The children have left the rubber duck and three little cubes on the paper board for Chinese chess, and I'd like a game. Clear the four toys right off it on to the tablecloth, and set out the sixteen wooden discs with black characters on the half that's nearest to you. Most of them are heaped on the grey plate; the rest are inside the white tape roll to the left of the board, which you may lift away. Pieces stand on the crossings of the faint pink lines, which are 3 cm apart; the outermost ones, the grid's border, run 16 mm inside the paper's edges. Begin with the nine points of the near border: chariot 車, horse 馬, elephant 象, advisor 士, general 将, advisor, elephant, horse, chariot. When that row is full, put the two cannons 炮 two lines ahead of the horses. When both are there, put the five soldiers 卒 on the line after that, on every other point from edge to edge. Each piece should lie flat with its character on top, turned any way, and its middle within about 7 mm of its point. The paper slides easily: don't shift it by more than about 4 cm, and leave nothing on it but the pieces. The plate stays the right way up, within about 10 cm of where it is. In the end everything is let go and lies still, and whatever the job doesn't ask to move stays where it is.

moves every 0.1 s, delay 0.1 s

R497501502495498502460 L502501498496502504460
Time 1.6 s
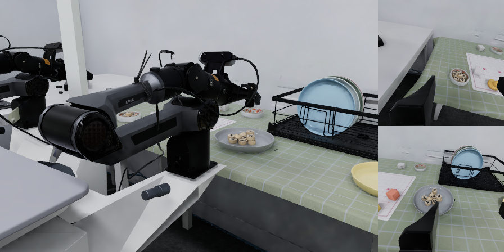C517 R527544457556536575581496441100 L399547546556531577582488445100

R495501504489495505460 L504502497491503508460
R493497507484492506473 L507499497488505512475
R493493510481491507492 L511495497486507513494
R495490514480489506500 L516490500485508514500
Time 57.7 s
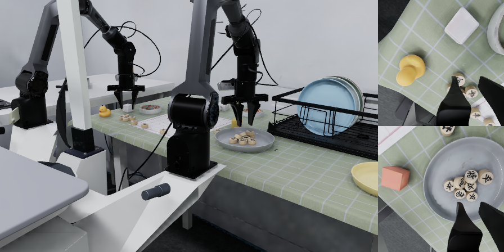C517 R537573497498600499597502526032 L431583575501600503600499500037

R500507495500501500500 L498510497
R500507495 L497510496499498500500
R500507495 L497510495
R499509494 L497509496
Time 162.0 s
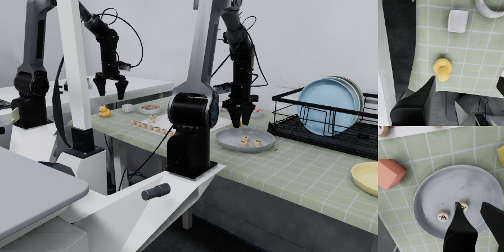C517 R536578507500600498579502561038 L418571576502600502581499442099

R513505492
R508504495
R502508496
R498510497
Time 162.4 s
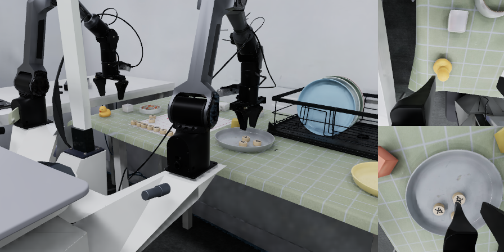C517 R540579505500600499580501560038 L418571576502600502581499442099

R496512497
R497511497
R496511498
R495511498
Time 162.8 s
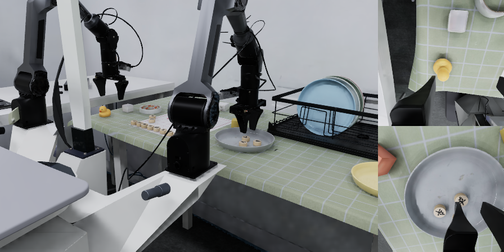C517 R540581504500600499580501560038 L418571576502600502581499442099

R495510498
R495508499
R496506500
R496505500
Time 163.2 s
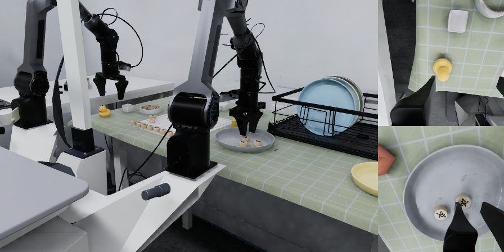C517 R540583504500600499580501560038 L418571576502600502581499442099

R496504500
R496504500
R496504500
R496503500
R497502500
hold
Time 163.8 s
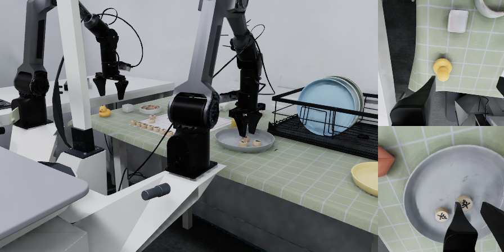C517 R540584503499600499580502560038 L418571576502600502581499442099

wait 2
R500506500
R500512500
R500512500
R500509500
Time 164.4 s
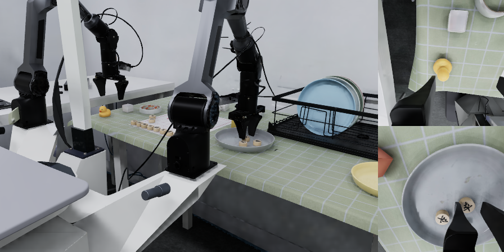C517 R539585503499600499580502560038 L418571576502600502581499442099

R501504500
hold
R500500500499500500478
R500499500499500500478
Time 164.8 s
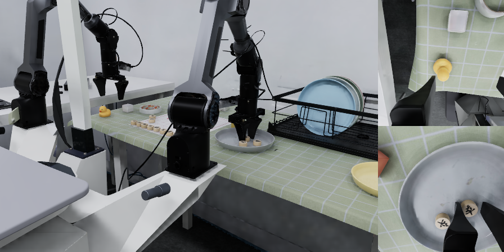C517 R539588503499600499580502560033 L418571576502600502581499442099

R500499500500500500489
R501499501500500499493
R501499501500500499493
R500499500500500500493
R501484502
R502470504501500499490
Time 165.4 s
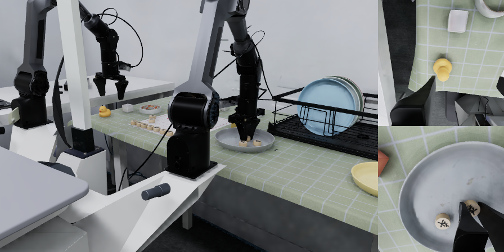C517 R539588503499600498580502560023 L418571576502600502581499442099

R491465511501501499490
R481466517502503499504
R471476521501504500500
R466484522500505500490
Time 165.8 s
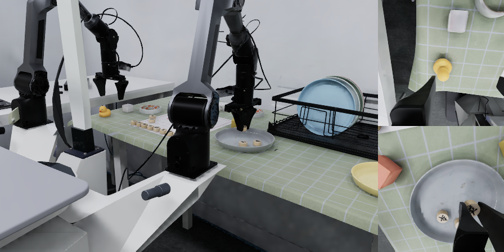C517 R535579507499600499581502559023 L418571576502600502581499442099

R476489515500504500490
R476491516500504500504
R474492519500503500500
R474493520500503500490
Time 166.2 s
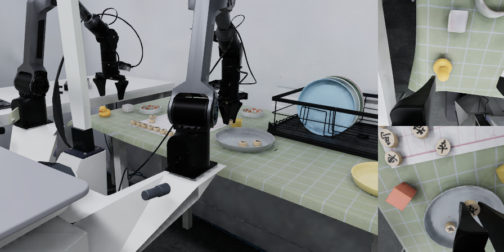C517 R525576514498600499583502556023 L418571576502600502581499442099

R470496521500503500490
R468498521500504500504
R469499521500504500500
R470500522500504500490
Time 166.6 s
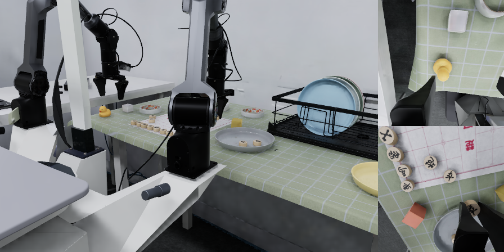C517 R515575521498600500584502554023 L418571576502600502581499442099

R468502523500504500490
R472502520500504500504
R472505520499504500500
R472507520499504500490
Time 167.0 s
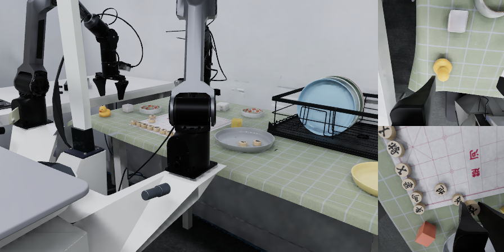C517 R503577528498600500586502551023 L418571576502600502581499442099

R479506516500504499490
R482508513500504499504
R485509512500503499500
R488509512500503500490
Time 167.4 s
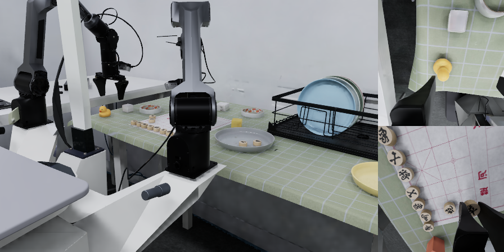C517 R495580534498600500588502548023 L418571576502600502581499442099

R491507509
R496507504500502499504
R499507500
R501508499501501500490
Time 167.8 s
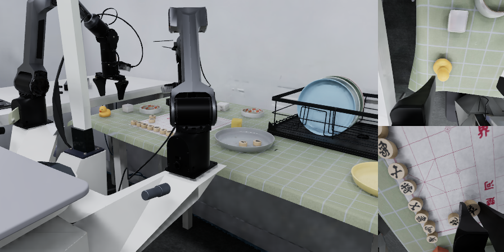C517 R492583536498600499589502546024 L418571576502600502581499442099

R502508498
R502507499500500500504
R503507499
R503508499500500500490
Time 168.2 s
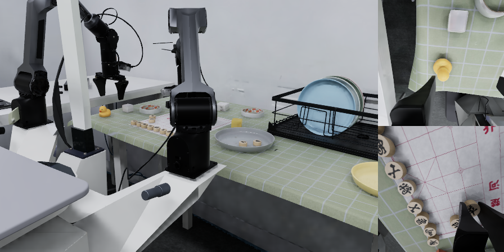C517 R492585535498600498589503546024 L418571576502600502581499442099

R503507499
R503505499501501500504
R503502500
R503501501501501500490
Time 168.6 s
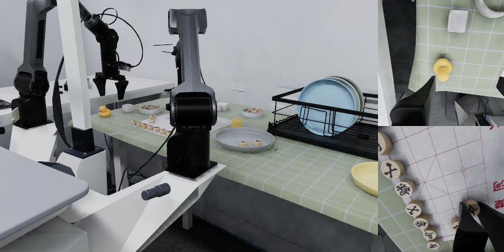C517 R492587534498600498589503546024 L418571576502600502581499442099

R503500501
R503500501
R503500500501500499504
R502500500
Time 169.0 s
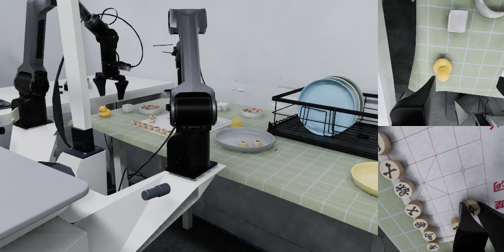C517 R492587535498600499589503546024 L418571576502600502581499442099

R502499500500500500490
R501498501
R501498501
R500498501500500500504
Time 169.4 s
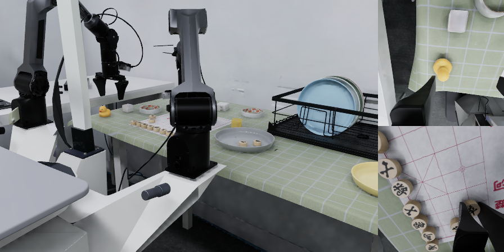C517 R493588534498600499589502546024 L418571576502600502581499442099

hold
R500498501500500500490
R500498501
R500499501500500500504
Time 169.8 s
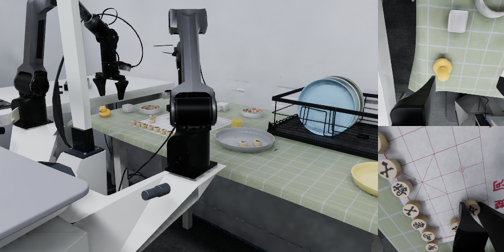C517 R493588535498600499589502546024 L418571576502600502581499442099

hold
R500499501500500500490
hold
hold
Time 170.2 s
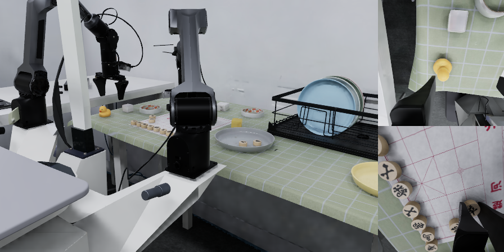C517 R492587535498600500589502546024 L418571576502600502581499442099

R500501499500500500504
hold
R500501499500500500515
R500501499500500500515
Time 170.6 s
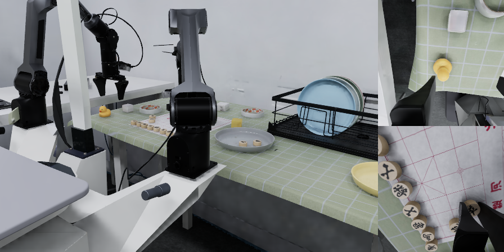C517 R493587535498600499589502546026 L418571576502600502581499442099

R500501499500500500509
hold
hold
hold
R500486500
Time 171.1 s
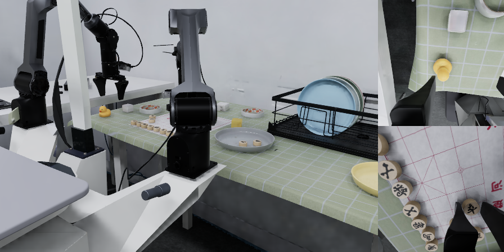C517 R493587535498600499589502546037 L418571576502600502581499442099

R500472502501500500500
R511471493
R521475485
R529484476
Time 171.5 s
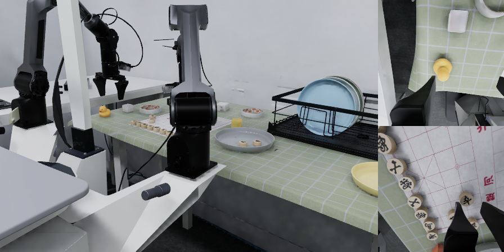C517 R494581533498600500589502546037 L418571576502600502581499442099

R531491471
R521494481
R521494482502498500500
R523495480502498500500
